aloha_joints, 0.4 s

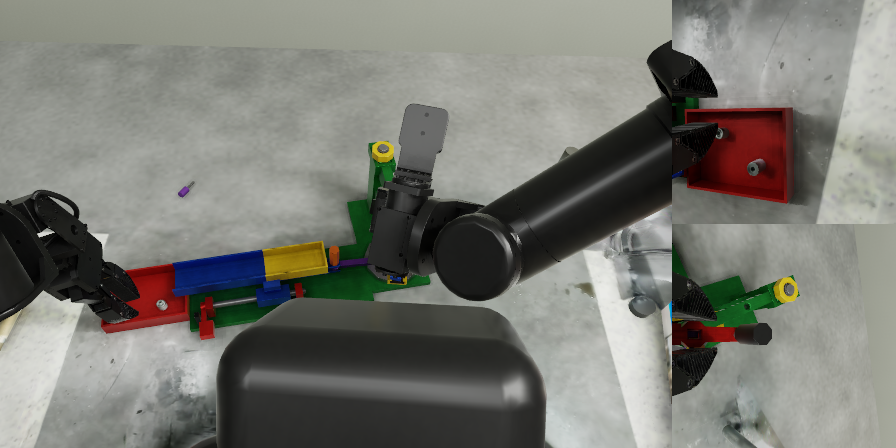R joints -129 -21 133 -138 -157 -45 -70, 462 -73 219, 68 -15 -72, -22 -98 0, 24. L joints -127 89 -138 -124 -156 -40 57, 354 358 86, 6 -25 -97, 98 21 0, 23. Camera -20 18 833, 59 2 -81, 4 -100 0
[-2.210, 1.553, -2.404, -2.166, -2.724, -0.694, 0.999, 0.22, -2.244, -0.363, 2.316, -2.402, -2.742, -0.782, -1.215, 0.23]

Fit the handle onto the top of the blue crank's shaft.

[-2.210, 1.553, -2.404, -2.166, -2.724, -0.694, 0.999, 0.22, -2.229, -0.352, 2.328, -2.398, -2.732, -0.797, -1.211, 0.12]
